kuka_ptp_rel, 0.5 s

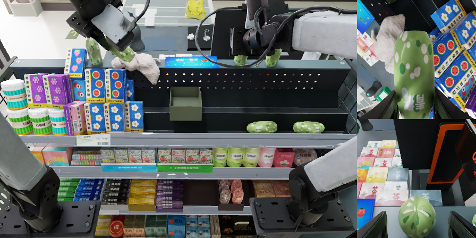R joints 20 74 55 -17 17 13, 382 -194 216, 82 -2 -57, -2 -100 0, 57. L joints -24 88 99 -78 1 108, 305 144 273, 34 -16 -92, -68 63 -37, 34. Camera -232 2 566, 69 -2 -72, -2 -100 1

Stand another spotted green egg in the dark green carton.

R: PTP_REL {A1 -0.35, A2 1.44, A3 0.22, A4 0.53, A5 -0.08, A6 0.01}
R: GRIP(51.8)
L: GRIP(29.3)
